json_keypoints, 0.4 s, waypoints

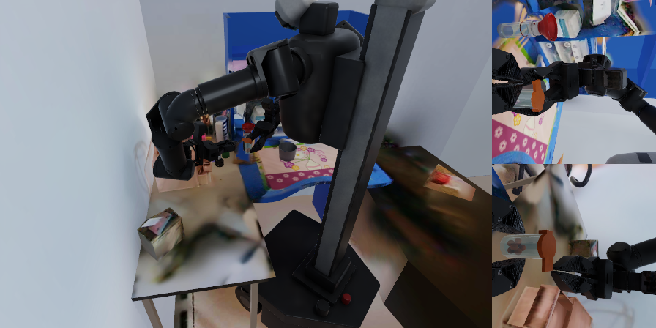R 245 70 146, -8 94 -32, 100 8 -1, 30. L 278 111 183, -17 -98 -14, -98 17 1, 0. Camera -418 845 795, 54 -61 -58, -75 -66 0
{"right": {"points": [255.2, -43.3, 184.4, 220.3, 68.0, 146.7, 270.1, 72.1, 145.9]}, "left": {"points": [298.6, 228.2, 199.4, 268.1, 112.9, 182.9, 287.8, 109.5, 182.7]}}

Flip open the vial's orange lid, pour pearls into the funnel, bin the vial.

{"right": {"points": [255.3, -43.1, 184.1, 235.9, 69.7, 146.8, 255.9, 71.3, 146.7]}, "left": {"points": [298.8, 229.1, 199.4, 268.3, 113.8, 182.8, 288.0, 110.4, 182.7]}}
